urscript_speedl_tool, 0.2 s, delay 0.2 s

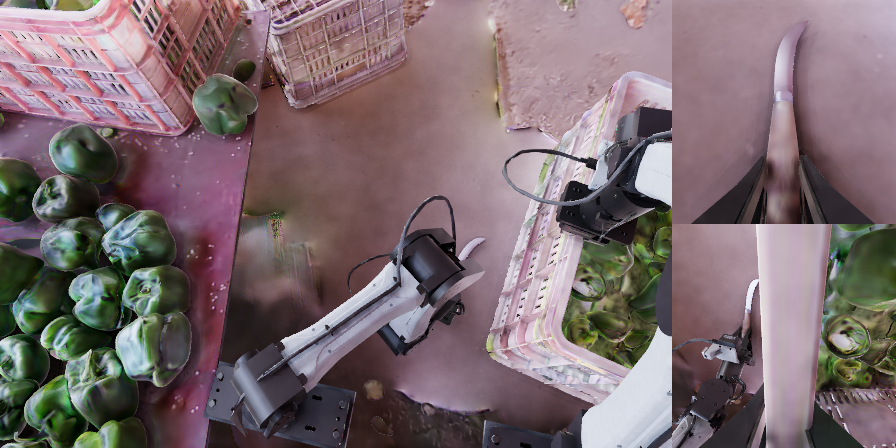R 268 735 299, -12 98 14, 91 17 -39, 16. L 91 1042 306, 40 68 61, 84 -1 -54, 23. Camera 1062, -13 90 41, 99 15 0

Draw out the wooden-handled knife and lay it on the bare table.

speedl(in_tool([0.000, 0.000, 0.000, 0.00, 0.00, 0.00]), a=5) # right
rq_move(255) # right
speedl(in_tool([0.070, -0.053, -0.094, 0.18, -0.07, -0.15]), a=5) # left
rq_move(255) # left
